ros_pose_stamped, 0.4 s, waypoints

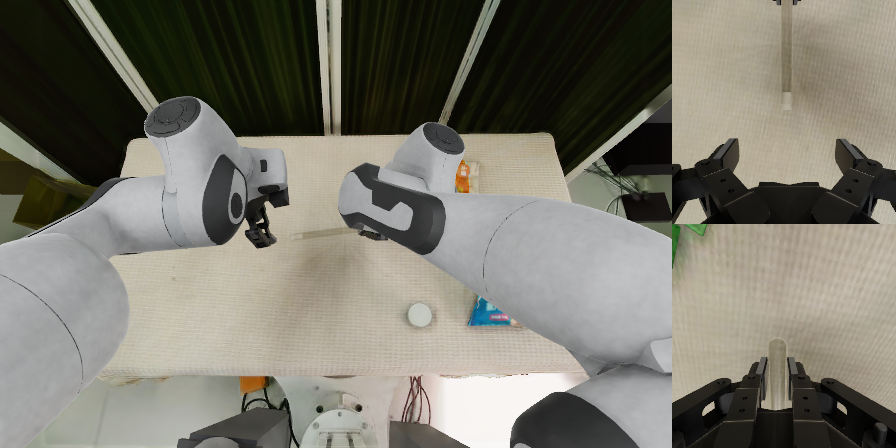R 523 -5 95, -7 29 -95, -98 -22 1, 17. L 480 187 195, 4 -17 -98, -97 -23 0, 85. Camera 207 28 863, 38 4 -92, 9 -100 0
right_pose: {position: {x: 0.5230, y: -0.0048, z: 0.0952}, orientation: {x: -0.771, y: 0.618, z: 0.122, w: 0.094}}
right_gripper: {position: 0.0166}
left_pose: {position: {x: 0.4797, y: 0.1872, z: 0.1950}, orientation: {x: 0.780, y: -0.620, z: 0.067, w: 0.056}}
left_gripper: {position: 0.0849}

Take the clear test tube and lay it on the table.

right_pose: {position: {x: 0.5311, y: -0.0254, z: 0.0607}, orientation: {x: -0.771, y: 0.617, z: 0.122, w: 0.096}}
right_gripper: {position: 0.0000}
left_pose: {position: {x: 0.4725, y: 0.2096, z: 0.2109}, orientation: {x: 0.778, y: -0.623, z: 0.066, w: 0.057}}
left_gripper: {position: 0.0847}
